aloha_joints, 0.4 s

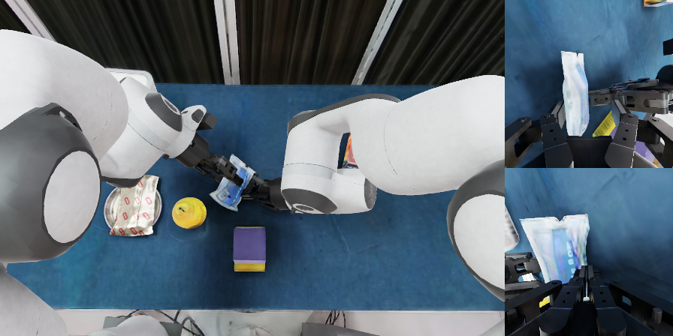R joints -11 27 39 -142 115 157 -112, 370 47 23, 13 70 -70, -36 -62 -69, 1. L joints 2 19 -6 -139 -54 126 18, 392 94 54, -26 -66 -71, -25 -66 71, 55. Camera 112 12 865, 36 3 -93, 9 -100 0
[0.042, 0.335, -0.104, -2.427, -0.938, 2.208, 0.307, 0.64, -0.188, 0.478, 0.680, -2.483, 2.010, 2.738, -1.953, 0.02]

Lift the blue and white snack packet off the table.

[0.037, 0.310, -0.111, -2.443, -0.950, 2.207, 0.299, 0.65, -0.209, 0.448, 0.681, -2.515, 1.987, 2.717, -1.938, 0.00]
